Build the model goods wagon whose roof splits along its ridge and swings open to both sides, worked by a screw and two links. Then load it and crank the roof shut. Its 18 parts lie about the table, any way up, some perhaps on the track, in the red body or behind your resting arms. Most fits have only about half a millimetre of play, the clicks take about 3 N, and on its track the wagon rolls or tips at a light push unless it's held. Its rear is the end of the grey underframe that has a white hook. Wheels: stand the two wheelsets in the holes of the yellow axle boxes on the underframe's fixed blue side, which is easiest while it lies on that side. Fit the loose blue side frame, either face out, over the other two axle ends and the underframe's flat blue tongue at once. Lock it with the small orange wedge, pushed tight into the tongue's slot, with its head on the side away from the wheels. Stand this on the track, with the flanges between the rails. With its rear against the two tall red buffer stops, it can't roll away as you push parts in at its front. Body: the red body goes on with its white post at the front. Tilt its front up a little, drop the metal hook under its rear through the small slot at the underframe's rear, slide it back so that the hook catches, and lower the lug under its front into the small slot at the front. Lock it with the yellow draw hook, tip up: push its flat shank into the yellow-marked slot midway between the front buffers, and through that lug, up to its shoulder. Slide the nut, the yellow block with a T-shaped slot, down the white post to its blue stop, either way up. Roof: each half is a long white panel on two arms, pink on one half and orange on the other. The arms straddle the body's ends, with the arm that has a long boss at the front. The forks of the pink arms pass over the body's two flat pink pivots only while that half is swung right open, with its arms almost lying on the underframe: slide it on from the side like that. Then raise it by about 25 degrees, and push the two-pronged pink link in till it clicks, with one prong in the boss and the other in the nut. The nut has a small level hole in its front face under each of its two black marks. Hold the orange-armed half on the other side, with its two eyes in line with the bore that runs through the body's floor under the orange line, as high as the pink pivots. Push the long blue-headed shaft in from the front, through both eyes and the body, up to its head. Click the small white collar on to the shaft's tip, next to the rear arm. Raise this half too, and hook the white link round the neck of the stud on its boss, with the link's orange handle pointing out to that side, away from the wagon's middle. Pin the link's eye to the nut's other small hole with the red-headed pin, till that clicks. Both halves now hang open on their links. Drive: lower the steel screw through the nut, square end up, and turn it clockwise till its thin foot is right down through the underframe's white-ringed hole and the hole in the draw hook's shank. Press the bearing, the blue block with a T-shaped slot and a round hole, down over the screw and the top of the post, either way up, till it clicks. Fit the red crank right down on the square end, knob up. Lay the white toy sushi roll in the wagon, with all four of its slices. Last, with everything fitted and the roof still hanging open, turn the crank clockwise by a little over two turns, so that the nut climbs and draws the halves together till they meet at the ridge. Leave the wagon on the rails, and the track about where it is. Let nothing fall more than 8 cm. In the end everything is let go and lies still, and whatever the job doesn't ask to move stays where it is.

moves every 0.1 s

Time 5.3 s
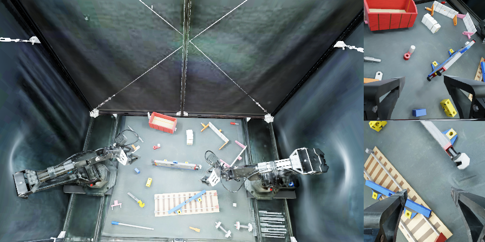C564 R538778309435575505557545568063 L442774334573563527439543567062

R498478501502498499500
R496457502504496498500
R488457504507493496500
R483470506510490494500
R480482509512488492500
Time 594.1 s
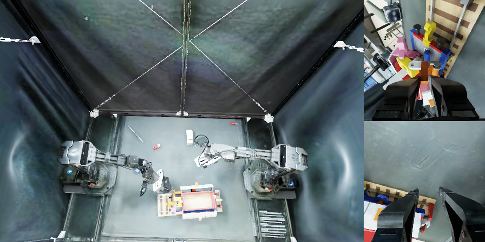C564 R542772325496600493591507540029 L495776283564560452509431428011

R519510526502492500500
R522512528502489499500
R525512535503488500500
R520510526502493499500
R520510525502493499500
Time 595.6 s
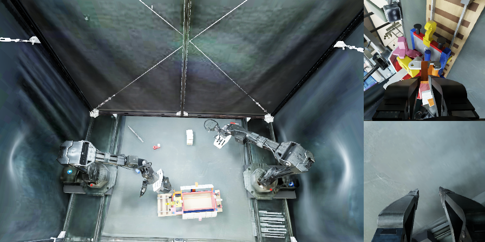C564 R563779360492600502560503580029 L495775283565559452510431428011

R520513522500494499500
R520514522499493500500
R521515524499490500500
R526516531500489500500
R519512522500494500500
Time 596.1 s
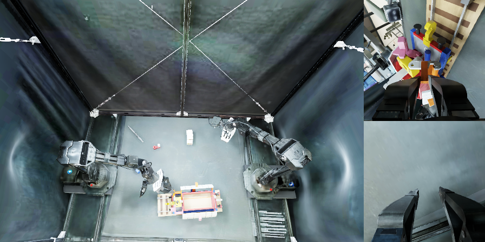C564 R572783371491600503547501588029 L495775283565559452510431428011

R517511523501493500500
R517511527501490501500
R523513533501489501500
R518510525500494501500
R517510525501494501500
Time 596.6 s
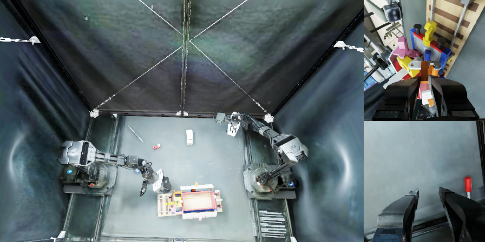C564 R579786382490599504532499595029 L495775283565559452510431428011

R517511527501490501500
R520511532501490502500
R518510524500494501500
R515509520500495501500
R512509518500494501500
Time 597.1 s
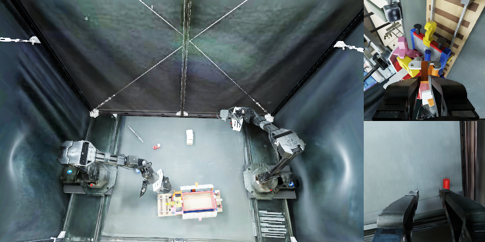C564 R584788391488599505519497598029 L495775283565559452510431428011

R511508517500495501500
R511507514500497501500
R509506512500497501500
R507506510
R507506508499499501500
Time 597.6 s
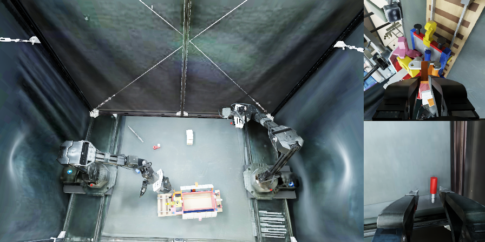C564 R588790397487599506511496599029 L495775283565559452510431428011

R507506507499498501500
R507505507
R507505507499498500500
R505505504
R503504502
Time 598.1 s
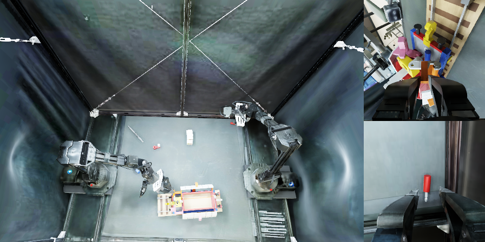C564 R590790400486599506507495600029 L495775283565559452510431428011

R502504501
R502504500
R502503499
R502502499
R502502500
R502502500
R502502500
R501502500
R501502500
R501502500
R501502500
R501502500
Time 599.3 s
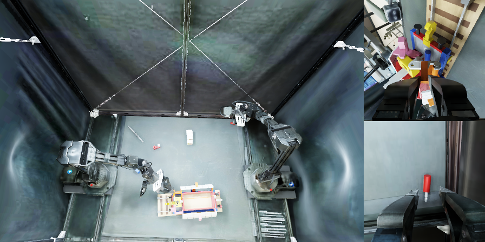C564 R590791400486599505507496600029 L495775283565559452510431428011

R501502500
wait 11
R498510498500503500500
R498519497499504500500
R497519495498504500500
R498519495498503500500
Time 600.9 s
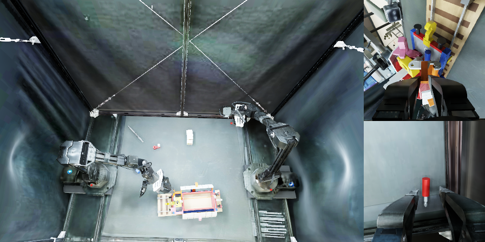C564 R590795401486599506511496599029 L495775283565559452509431428011

R497518494499503500500
R497515494
R497514494
R496513494
R496510494
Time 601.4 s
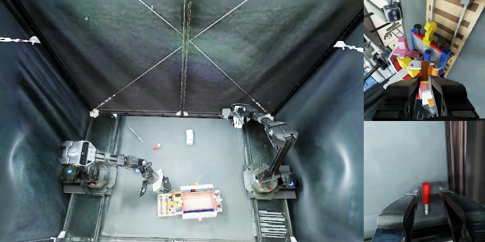C564 R590800401486599507514495599029 L495775283565559452509431428011

R496510494
R496511493
R496508494
R497508493
R498505495
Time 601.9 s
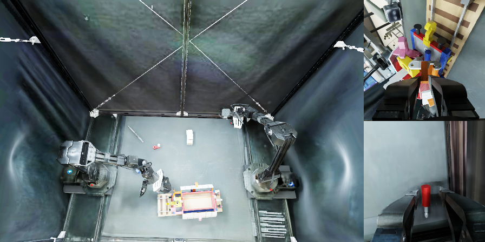C564 R590801402486599507515495599029 L495775283565559452509431428011

R498503496499500500500
R498503497
R498503496
R498503496
R498503496
R499503496
R498503496
R499504496
R498503496
R498503495
R498503496
R498503496
R498503496
R498503496
R497506493
R496508491498500499500
R496510490
R496511489497499499500
R495511488497499499500
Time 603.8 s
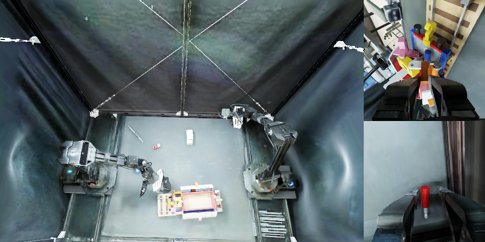C564 R589801402486599508516494599029 L495775283565559452509431428011

R495510488497499499500
R495510489497499499500
R496508490498498499500
R496505493
R497506492
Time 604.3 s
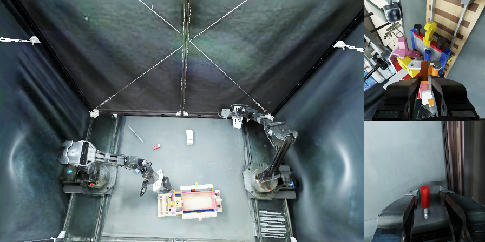C564 R589801402486599509516493599029 L495775283565559452509431428011

R497506492
R497506493
R496506492
R496506492
R496506492
R497506492
R497506492
R497506492
R497506492
R497506492
R497506492
R496506492
R497505494498498500500
R499503495499499500500
R500502497
R500501498
R500502497499500500471
R500502498499500500471
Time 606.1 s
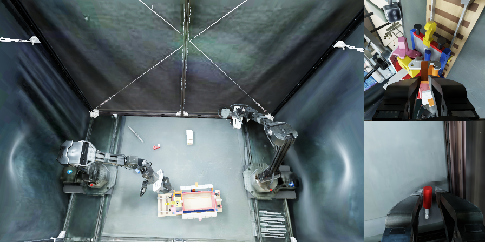C564 R589801402486599508516494599016 L495775283565559452509431428011

R500501499499500500484
R500501498499500500488
R500501498499500500488
R500501499500500500488
hold
R500501498
R500501498
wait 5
R500501498
R501501498
hold
hold
hold
hold
R500486496
R499473491
R498460486
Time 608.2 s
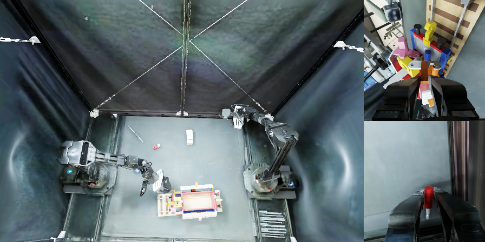C564 R590797399486599507516495599012 L495775283565559452510431428011

R495453483502499500490
R489450474504497499490
R485449466506496499490
R481449460507494499490
R480451456507493500490
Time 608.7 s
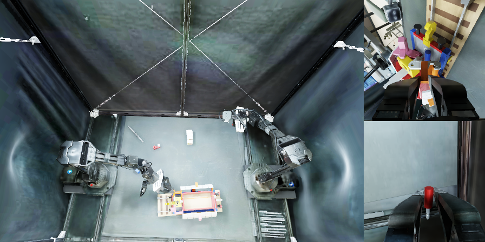C564 R584777384486598512510489599012 L495775283565559452510431428011

R479454454508491500490
R478457453508491500490
R477460452508489501490
R476462451508487502490
R479469456507488502490
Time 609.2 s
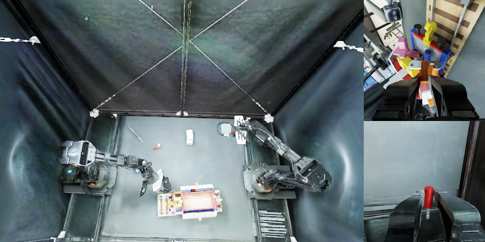C564 R574759361482596521494477597012 L495775283565559452510431428011

R481475463505489502490
R483479468504490501490
R488485478503493501490
R486486477503492501490
R485485474503491501490
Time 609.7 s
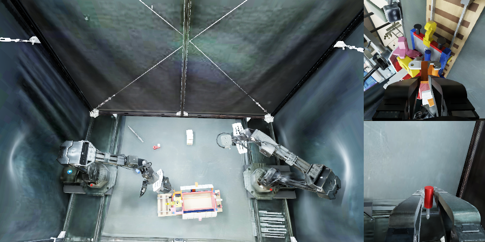C564 R568751347476594524481471594012 L495775283565559452510431428011

R481483469503489501490
R485487478502492501490
R484485478502492501490
R482483476502491501490
R476480469502488501490
